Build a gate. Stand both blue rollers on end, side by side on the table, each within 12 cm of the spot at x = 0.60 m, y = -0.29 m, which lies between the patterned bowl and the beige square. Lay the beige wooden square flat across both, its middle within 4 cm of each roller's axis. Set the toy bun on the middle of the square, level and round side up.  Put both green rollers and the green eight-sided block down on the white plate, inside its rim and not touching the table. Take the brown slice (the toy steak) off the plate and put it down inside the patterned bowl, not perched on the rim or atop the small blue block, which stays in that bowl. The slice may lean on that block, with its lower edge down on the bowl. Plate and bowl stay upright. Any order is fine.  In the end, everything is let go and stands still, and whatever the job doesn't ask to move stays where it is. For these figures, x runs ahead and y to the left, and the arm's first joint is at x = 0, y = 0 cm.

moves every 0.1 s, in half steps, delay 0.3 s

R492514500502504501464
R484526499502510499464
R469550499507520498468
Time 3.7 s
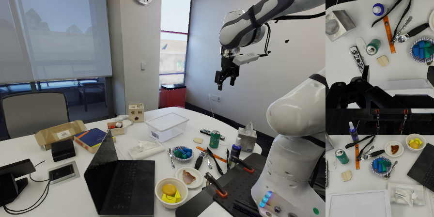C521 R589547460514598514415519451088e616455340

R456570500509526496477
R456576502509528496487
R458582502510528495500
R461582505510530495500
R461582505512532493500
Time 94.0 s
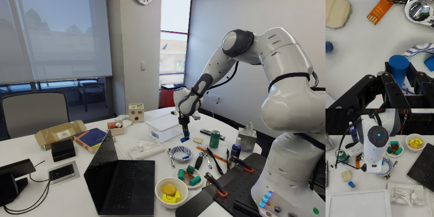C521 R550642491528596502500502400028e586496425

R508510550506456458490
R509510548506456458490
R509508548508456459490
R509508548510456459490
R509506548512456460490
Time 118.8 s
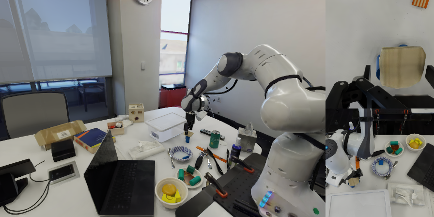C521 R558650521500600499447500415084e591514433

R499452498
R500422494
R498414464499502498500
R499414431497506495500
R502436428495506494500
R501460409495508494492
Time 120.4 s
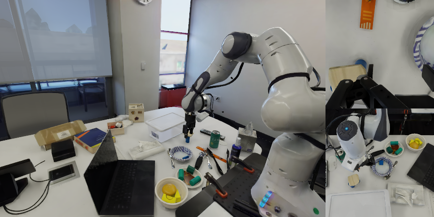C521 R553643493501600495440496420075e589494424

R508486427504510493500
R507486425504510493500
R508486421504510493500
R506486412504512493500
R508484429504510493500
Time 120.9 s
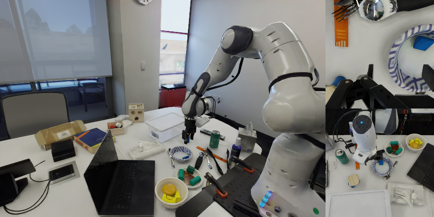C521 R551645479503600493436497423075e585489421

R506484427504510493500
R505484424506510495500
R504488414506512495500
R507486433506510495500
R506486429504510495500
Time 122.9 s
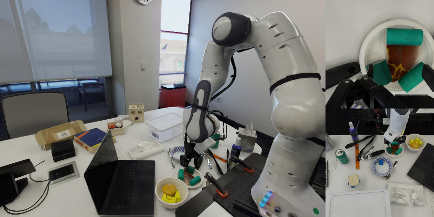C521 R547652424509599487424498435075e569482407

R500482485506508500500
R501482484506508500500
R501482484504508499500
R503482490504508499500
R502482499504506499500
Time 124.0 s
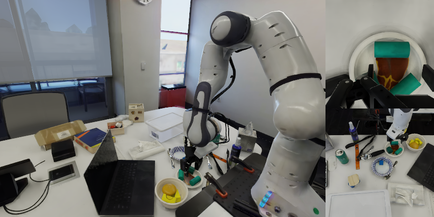C521 R547652419509599487422498437075e567482405

R501492502
hold
hold
R502504501
R500504500
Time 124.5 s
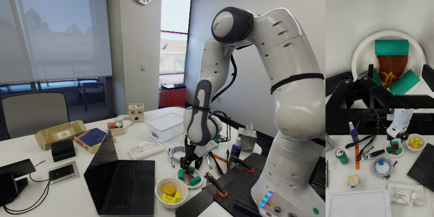C521 R547649419508599489421500439075e567480403

R500504500
R500504500
R500504500
R500504500
R500504500
R500504500
R500504500
R500504500
R500504500
R500504500
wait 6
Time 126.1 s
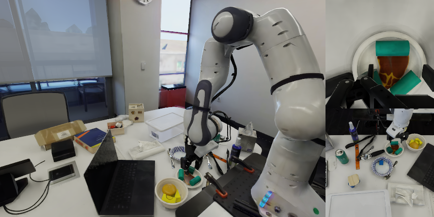C521 R547649419509599489421500439075e567480403

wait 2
R501518498500498500500
R501536498500494500500
R503548497500492500500
R502554499502490501500
R499550502503490503500
R499544504505492504500
R498536506506494502500
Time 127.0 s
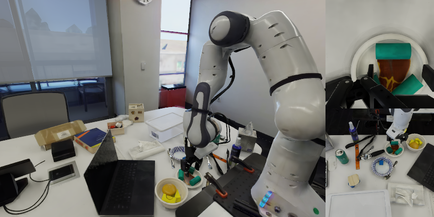C521 R548654418510599487422500438075e565484405

R498530508506494502500
R498526508506494502500
R498522508506496502500
R500520508506496502500
R500518508506496502500
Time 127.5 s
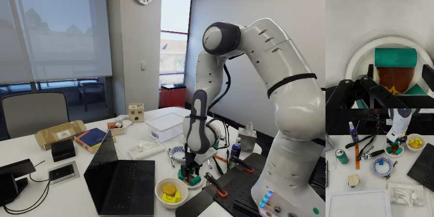C521 R548660417510599486423499437075e562490409

R500516506505496504500
R501516504505496504500
R501512504505496504500
R500508506506496502500
R500504508506496502500
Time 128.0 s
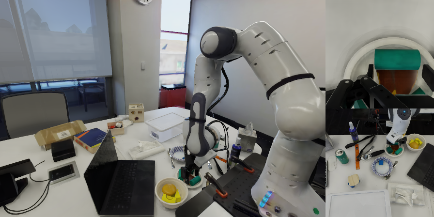C521 R548663417510599486423499437075e561492410

R500502508506496502500
R500502508506496502500
R500502506506496502500
R499502504506496502500
hold
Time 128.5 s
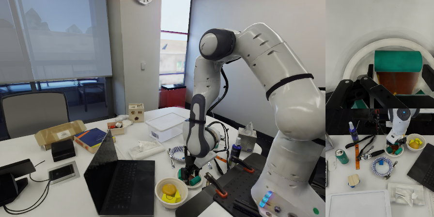C521 R549664417510599487423499437075e560494410

hold
R503498497
R503496497
R503496497
R501496498
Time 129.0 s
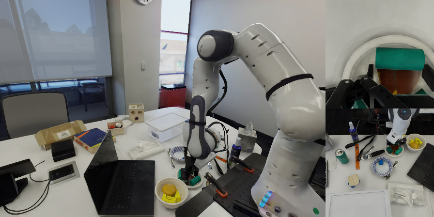C521 R548665418510599490424501434075e558494409

hold
hold
hold
hold
hold
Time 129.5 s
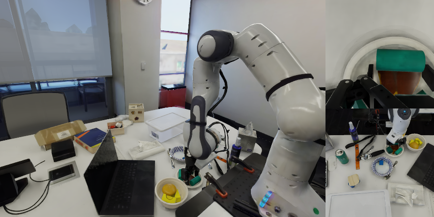C521 R549665418510599490424501435075e558494409

hold
hold
hold
hold
hold
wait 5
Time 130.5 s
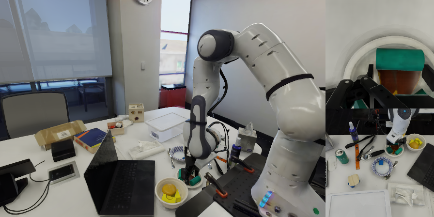C521 R548664418510599490424501435075e558494409

R501500498498500499460
R501500498498500499460
R501500498498500499460
R501500498498500499460
R501502498498500499460
R501502498498498499460
hold
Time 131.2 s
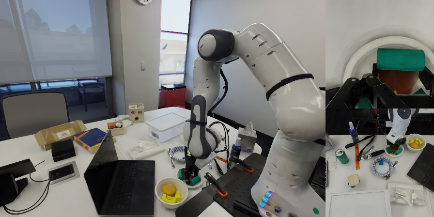C521 R549664418509599490424500435064e559494409

hold
hold
hold
R500494500
R501488498
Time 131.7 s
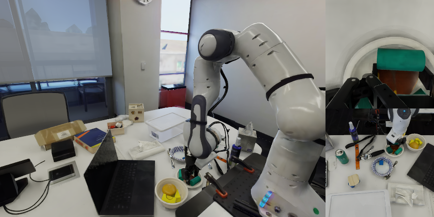C521 R549664418510599489424500435064e559494409

R502462494500500500490
R502438492502502501490
R501404496501510502490
R500378500502518501490
R495384517502532501490
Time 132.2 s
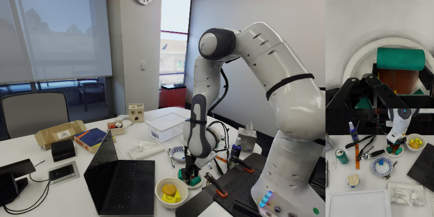C521 R549662417510599488424500435064e561490408

R493400531502542501490
R487438546502550501490
R484470556502556501490
R480494561502560501490
R472508567501562502490
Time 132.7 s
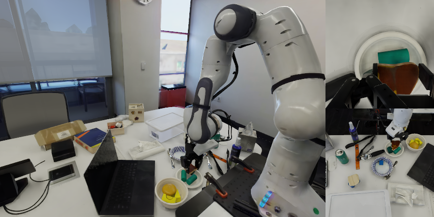C521 R547645421508599487415500447064e570478403

R469514570501564502490
R466518574499564502490
R466524574499564502490
R464526575499564502490
R464528575500564500490
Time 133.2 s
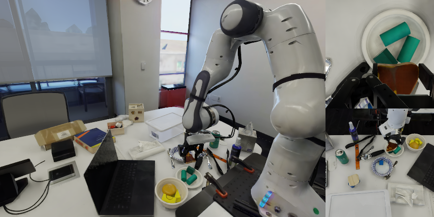C521 R545642433503599486402501480064e574476404

R464530575498564499490
R466530575498564499490
R469530579500564500490
R472530582500564500490
R474530582500562500490
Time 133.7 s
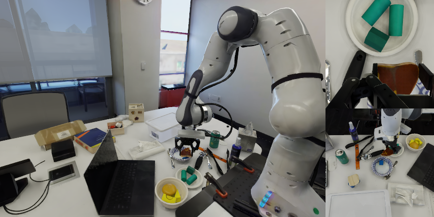C521 R540643446498599486401500517064e574480407

R474532582500562500490
R472532583500564500490
R475546574501562498490
R476558562501556498490
R481558544501544498490
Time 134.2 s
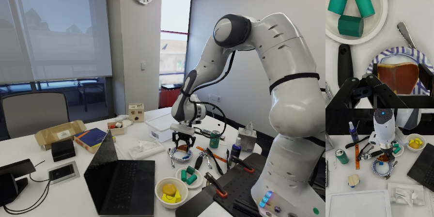C521 R536644459492599487414500551064e572484411

R485562529501534498490
R490560520501528498490
R494556515503526497490
R494552513505520497490
R494548513505514497490
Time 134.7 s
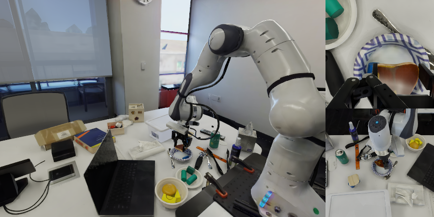C521 R534649466489599488429501570064e570490415

R496542513507510498490
R496538513507508498490
R496538513507508498490
R496536513507508498490
R496536513507508498490
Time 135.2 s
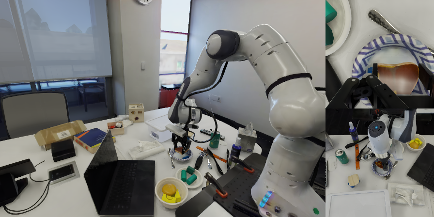C521 R534653466489599487432502574064e569494417

R497536512509508498490
R497534512509508498490
R497532512507508498490
R495528511506508500490
R495526511506508500490
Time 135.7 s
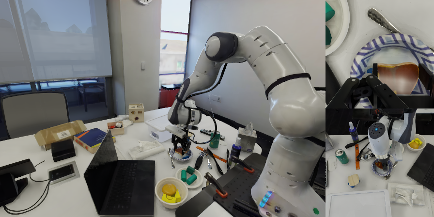C521 R534655466489599487433502574064e569496417

R495524511506508500490
R495524509506506500490
R496524507507504498490
R498518506
R501510504
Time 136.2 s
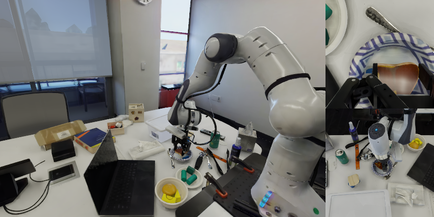C521 R534657467489599488434501575064e568497418

R503502505
R503496503
R503494503
R502494499
R501494496
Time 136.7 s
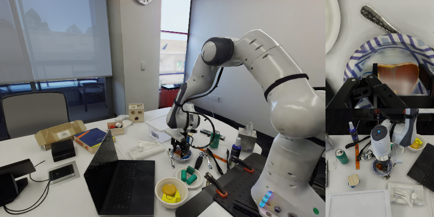C521 R533660467490599491435500576064e566499418

R501496496
R501496496
R501496496
R501496496
R501496496
R501496496
R501496496
R501496496
R501496496
R501496496
R502496494
R501498496
R501498496
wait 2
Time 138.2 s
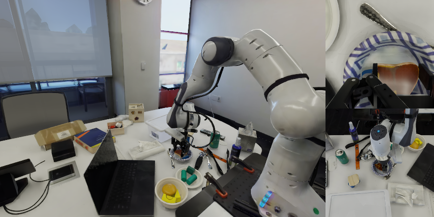C521 R534659468490599491435500576064e566499418

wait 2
R498504499
R498508499
R498508501499500502514
R498508501499500502509
R499508502499500502509
R499508502
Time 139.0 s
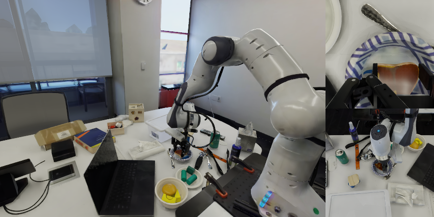C521 R534659467490599491435500576064e566499418

R501508502
R501508502
R501508502
R499508502
R499506502
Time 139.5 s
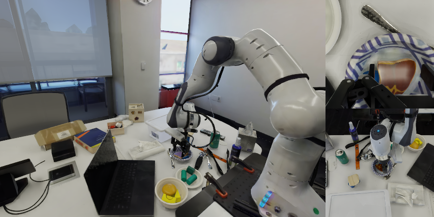C521 R534659467489599491435500576073e566499418

R499506504
R499504504
R498492506
R498482506
R501448504502494499500
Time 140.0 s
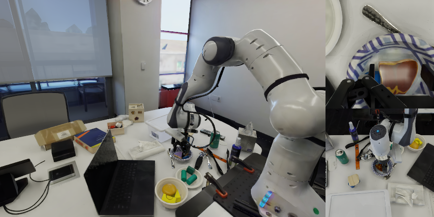C521 R534660467489599490435501576073e567499418

R503418503501490498500
R503396490501478498500
R507386475499466498500
R506408450499456498506
R504434428499450498506
